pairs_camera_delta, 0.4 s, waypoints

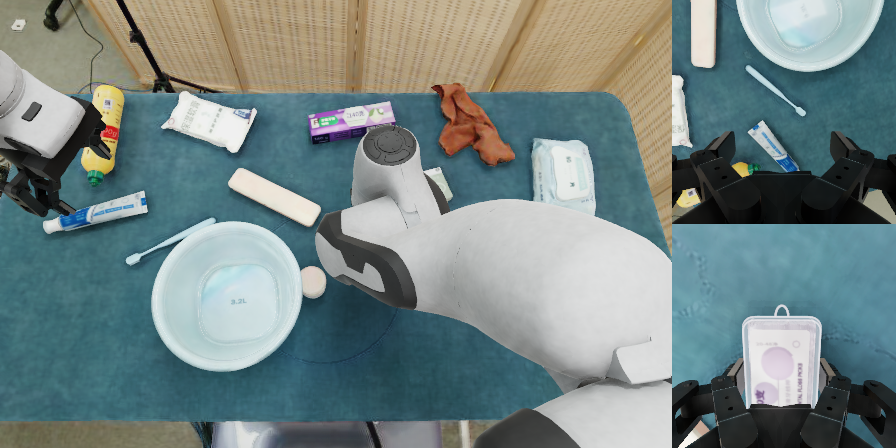R 70 16 848, 1 36 93, 48 82 -32, 59. L -353 -61 597, 0 37 93, -35 87 -34, 85. Camera 833, 0 -36 -93

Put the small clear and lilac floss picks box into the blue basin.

R: position x=-109 y=+13 z=-121 rotation rx=-0.1 ry=-0.1 rz=+0.1 grip=-40 | L: position x=+0 y=+0 z=+0
